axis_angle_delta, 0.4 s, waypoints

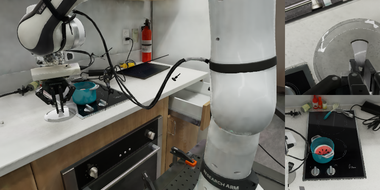R 540 177 266, -2 1 -100, 31 95 0, 12. Camera -107 419 587, 64 -67 -39, -72 -69 0

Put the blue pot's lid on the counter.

position: -0.1 0.7 -4.8; rotation: -0.26 -0.52 -0.82 1.7; gripper: 0.0
